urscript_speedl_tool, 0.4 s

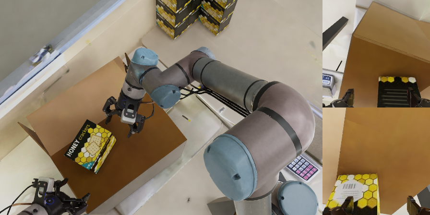R -151 1100 271, -35 77 -54, 84 0 -54, 87. L -278 1100 74, 40 77 50, -83 8 54, 88. Camera 1574, 0 95 31, 100 0 0

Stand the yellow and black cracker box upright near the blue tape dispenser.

speedl(in_tool([0.000, -0.013, 0.000, -0.01, 0.00, -0.02]), a=5) # right
rq_move(116) # right
speedl(in_tool([-0.008, 0.011, 0.005, -0.02, 0.01, -0.01]), a=5) # left
rq_move(118) # left
